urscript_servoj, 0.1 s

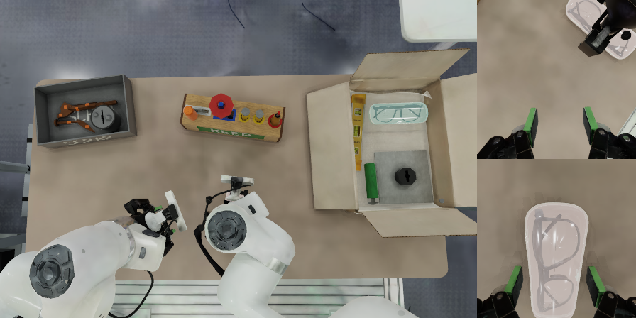R joints 11 17 39 -120 -13 131 68, 375 26 17, -1 0 -100, -15 -99 0, 80. L joints -29 -28 2 -151 -9 136 39, 379 190 137, 14 -21 -97, -85 -53 0, 60. Camera 445 -2 904, 11 1 -99, 1 -100 -1
servoj([0.2005, 0.2899, 0.6720, -2.0928, -0.2203, 2.2934, 1.1840]) # right
rq_move(20) # right
servoj([-0.5028, -0.4828, 0.0333, -2.6285, -0.1629, 2.3724, 0.6882]) # left
rq_move(79) # left

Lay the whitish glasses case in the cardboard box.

servoj([0.2010, 0.2900, 0.6709, -2.0929, -0.2204, 2.2936, 1.1831]) # right
rq_move(138) # right
